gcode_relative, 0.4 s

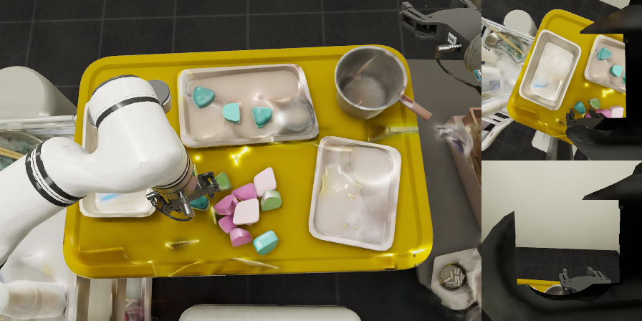R 521 -225 179, 81 13 -58, 15 -99 -2, 62. L 289 118 38, 0 1 -100, 40 -91 0, 48. Camera 164 4 700, 27 6 -96, 0 -100 -6

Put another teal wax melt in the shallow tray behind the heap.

T2 G91 G1 X0.6 Y0.0 Z-20.3 A0.0 B0.0 C0.0 S47.9
